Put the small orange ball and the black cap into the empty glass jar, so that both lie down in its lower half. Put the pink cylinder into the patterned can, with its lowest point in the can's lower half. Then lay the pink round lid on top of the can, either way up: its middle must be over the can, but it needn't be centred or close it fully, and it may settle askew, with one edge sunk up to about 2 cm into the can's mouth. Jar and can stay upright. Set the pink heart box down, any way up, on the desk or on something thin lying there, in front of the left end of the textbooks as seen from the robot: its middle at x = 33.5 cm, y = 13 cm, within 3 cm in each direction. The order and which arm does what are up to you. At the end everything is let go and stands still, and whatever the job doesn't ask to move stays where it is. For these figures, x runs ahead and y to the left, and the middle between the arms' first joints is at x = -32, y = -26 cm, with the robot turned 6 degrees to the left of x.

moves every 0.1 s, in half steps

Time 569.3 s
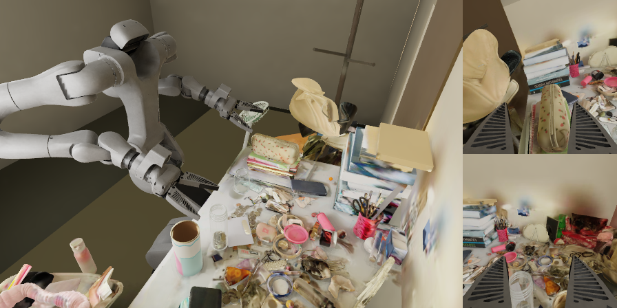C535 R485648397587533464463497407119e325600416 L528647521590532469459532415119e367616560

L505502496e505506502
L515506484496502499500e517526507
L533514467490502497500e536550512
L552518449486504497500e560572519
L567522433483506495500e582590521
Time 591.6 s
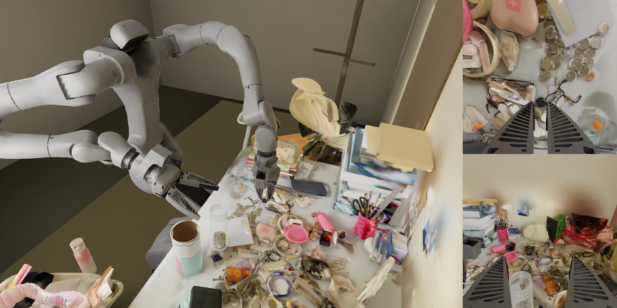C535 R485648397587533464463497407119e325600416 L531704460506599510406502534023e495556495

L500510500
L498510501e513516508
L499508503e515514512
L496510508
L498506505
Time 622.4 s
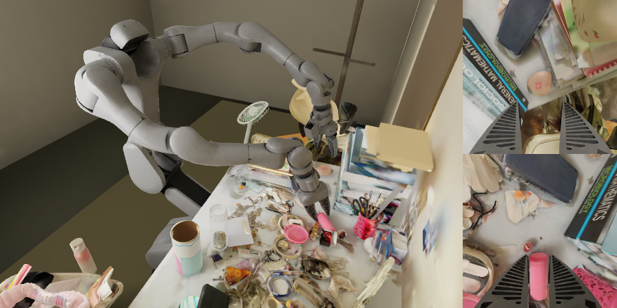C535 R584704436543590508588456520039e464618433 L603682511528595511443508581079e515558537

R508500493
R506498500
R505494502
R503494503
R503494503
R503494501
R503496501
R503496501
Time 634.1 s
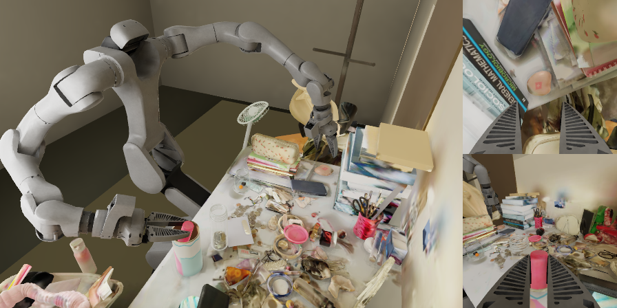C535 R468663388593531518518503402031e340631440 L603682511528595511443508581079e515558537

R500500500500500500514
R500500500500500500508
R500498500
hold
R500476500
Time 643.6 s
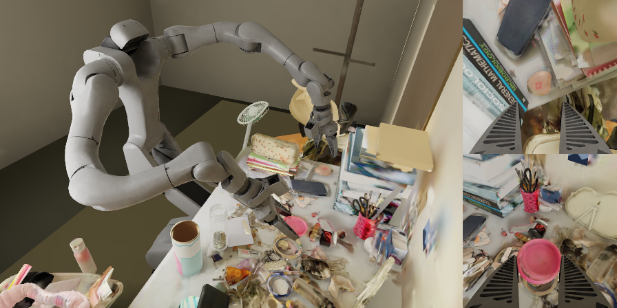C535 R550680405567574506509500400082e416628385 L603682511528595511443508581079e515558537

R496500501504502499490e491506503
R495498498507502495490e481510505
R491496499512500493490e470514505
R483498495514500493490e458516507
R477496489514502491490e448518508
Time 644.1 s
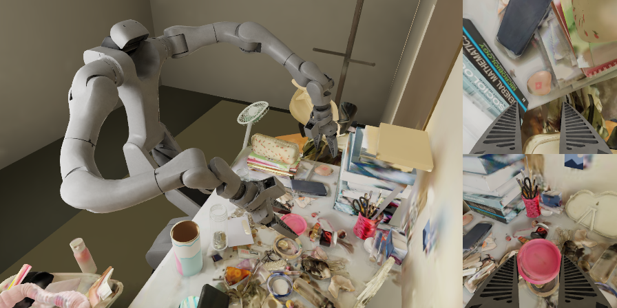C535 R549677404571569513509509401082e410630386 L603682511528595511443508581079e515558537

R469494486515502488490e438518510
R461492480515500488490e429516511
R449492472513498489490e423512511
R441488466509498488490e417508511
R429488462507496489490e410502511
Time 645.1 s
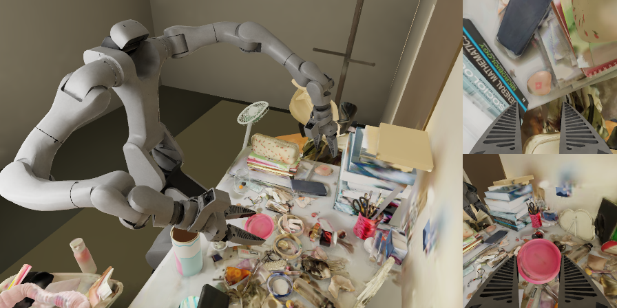C535 R517660386582551526523513403082e371627390 L603682511528595511443508581079e515558537

R380492492485478505490e417454506
R379494501482476509490e423448504
R380498509483474512490e431444504
R383504512484472514490e439444503
R388506513483474517490e448444502
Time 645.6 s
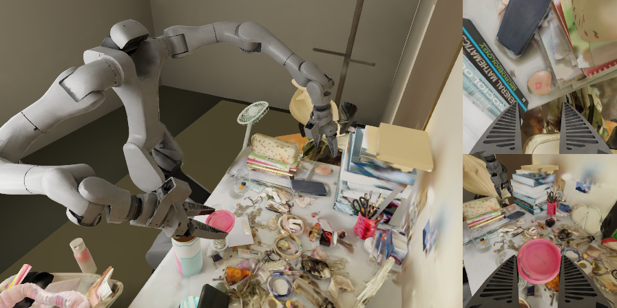C535 R489655386572560534543501410082e354615390 L603682511528595511443508581079e515558537

R395506515483474517490e454446502
R404506516485476518490e464448500
R417506513487480517490e472454499
R432506512490482514490e478462499
R450506508493486511490e485472499
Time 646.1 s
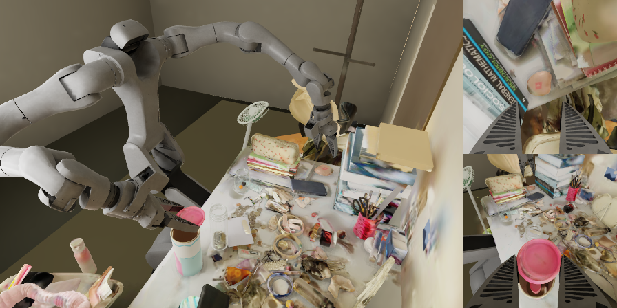C535 R469654389557572539559498419082e347604390 L603682511528595511443508581079e515558537

R469506503496492508490e491484499
R487506498e496494501
R494504496
R498502494
R498502494
R498502494
R498502494
R498502494
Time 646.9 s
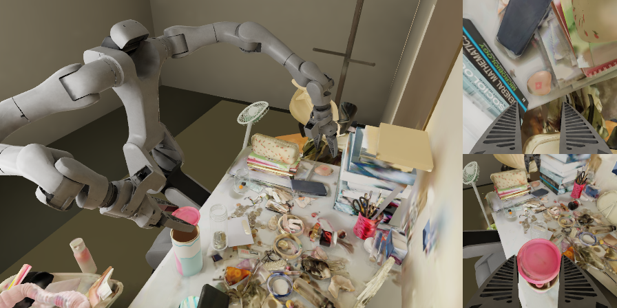C535 R466655390554574540561498421082e346603390 L603682511528595511443508581079e515558537

hold
hold
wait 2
R497512497
R494522496
R494526496
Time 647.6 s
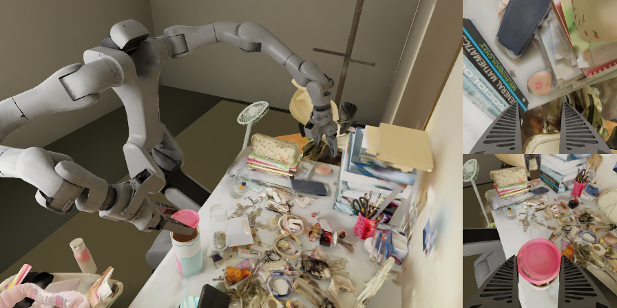C535 R465657389554574540561498421082e346603390 L603682511528595511443508581079e515557537

R497522497e488484502
R497518499e490482502
R498516505
R499512504
R501512504
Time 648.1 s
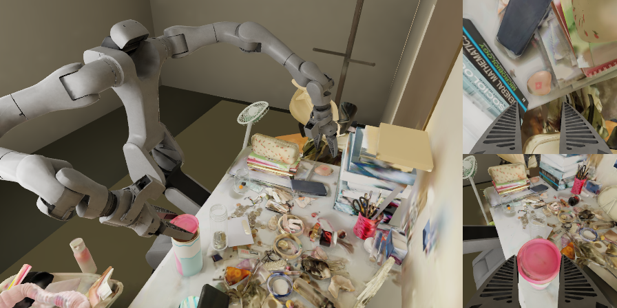C535 R465661388554574539561498421082e345601390 L603682511528595511443508581079e515557537

R501512504
R501508502
R501506502
R501508502
R501508502
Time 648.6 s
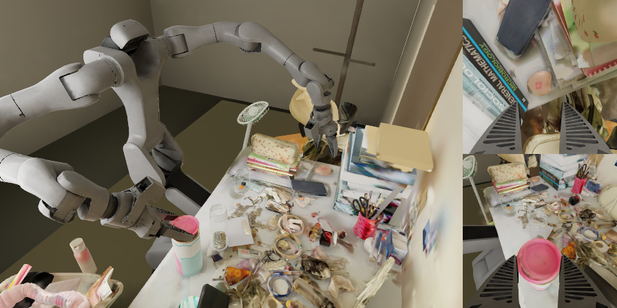C535 R465663388554574540561498421082e345601390 L603682511528595511443508581079e515557537

R500504500
hold
hold
R501502502500500500514
R501502502500500500512
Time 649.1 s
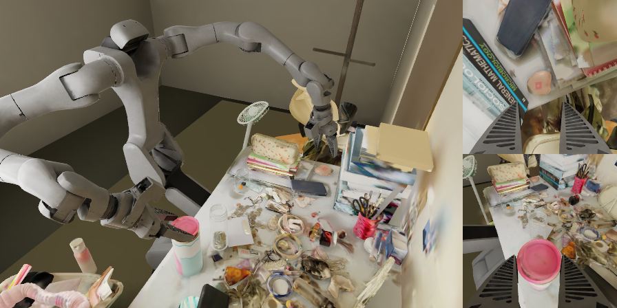C535 R465663388554574540561498421087e345601390 L603682511528595511443508581079e515557537

R501500502500500500509
hold
R501484502
R501466502
R504440505499502498500
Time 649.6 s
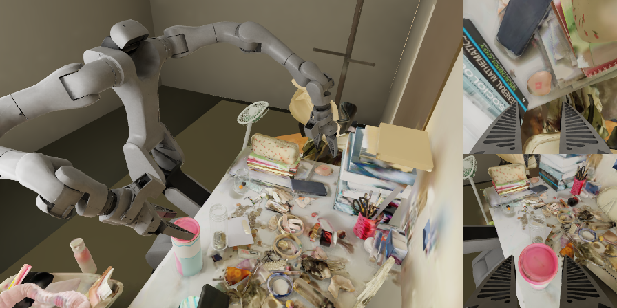C535 R465658388555574539561497421091e345600390 L603682511528595511443508581079e515557537

R510422509501502496500
R516414514502502495528
R520408514504504492528
R514444510502502495516e502484493
R505482507e499486496
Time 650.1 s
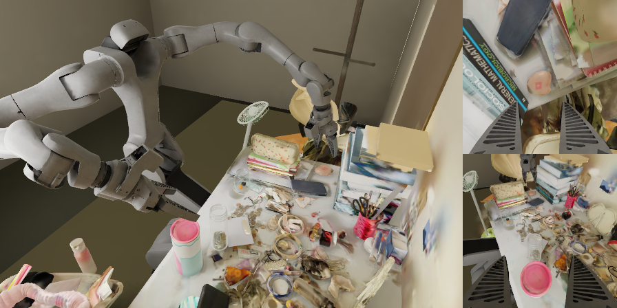C535 R468641389559572538559494419118e346598388 L603682511528595511443508581079e515557537

R499502504
R501498504
R501496504
R501498504
R501498504
R501498504
R501498504
R501498504
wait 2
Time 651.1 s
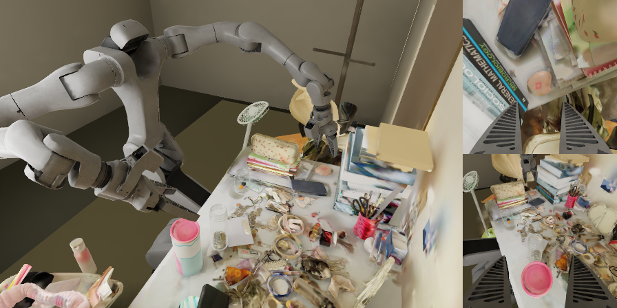C535 R468641390558572538559495419118e346597388 L603682511528595511443508581079e515557537

hold
hold
hold
hold
hold
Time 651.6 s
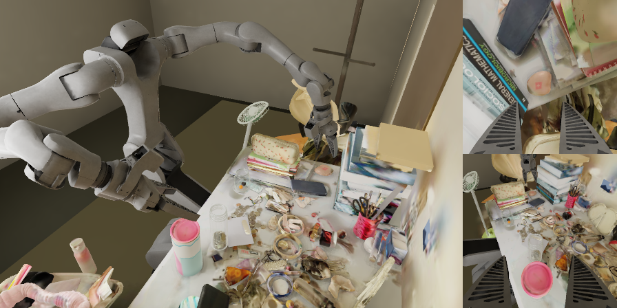C535 R468641390558572538559495419118e346597388 L603682511528595511443508581079e515557537

hold
hold
hold
hold
hold
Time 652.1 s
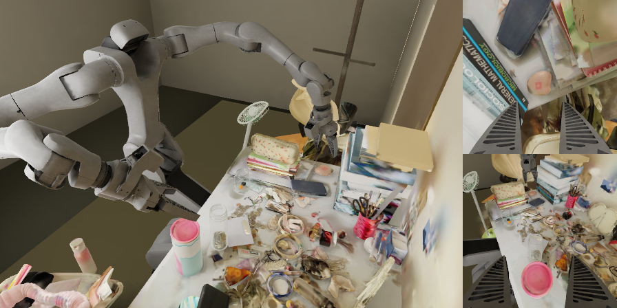C535 R468641390558572538559495419118e346597388 L603682511528595511443508581079e515557537

done
